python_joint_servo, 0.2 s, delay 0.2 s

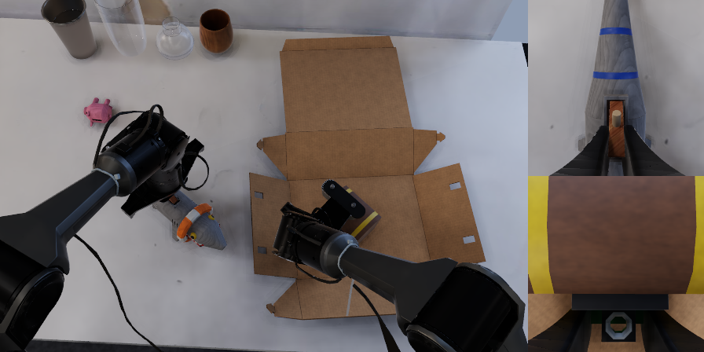R joints 42 111 -62 -32 52 114, 282 -112 27, 30 -32 -90, -70 -72 2, 32. L joints -29 103 -73 9 60 -83, 332 180 95, 11 13 -99, 79 -62 1, 8. Camera -3 3 857, 44 1 -90, 5 -100 2
right.servo_j([0.741, 1.929, -1.078, -0.565, 0.902, 1.993])
right.gripper.move(0.032)
left.servo_j([-0.505, 1.797, -1.271, 0.159, 1.054, -1.452])
left.gripper.move(0.008)

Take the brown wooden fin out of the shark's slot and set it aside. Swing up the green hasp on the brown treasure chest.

right.servo_j([0.611, 1.878, -1.092, -0.260, 0.850, 1.651])
right.gripper.move(0.027)
left.servo_j([-0.502, 1.776, -1.296, 0.160, 1.093, -1.446])
left.gripper.move(0.002)
